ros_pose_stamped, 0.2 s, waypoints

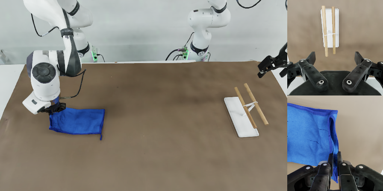R 557 -446 106, -12 -32 -94, 14 -94 30, 9. L 548 494 329, -6 -2 -100, 2 -100 1, 89. Camera 1020 -43 877, -58 4 -81, 4 100 2
right_pose: {position: {x: 0.5573, y: -0.4456, z: 0.1056}, orientation: {x: 0.984, y: 0.058, z: -0.070, w: 0.156}}
right_gripper: {position: 0.0086}
left_pose: {position: {x: 0.5480, y: 0.4945, z: 0.3291}, orientation: {x: 0.999, y: 0.012, z: -0.030, w: 0.007}}
left_gripper: {position: 0.0886}

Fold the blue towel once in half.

right_pose: {position: {x: 0.5635, y: -0.3682, z: 0.1613}, orientation: {x: 0.972, y: 0.015, z: -0.085, w: 0.219}}
right_gripper: {position: 0.0000}
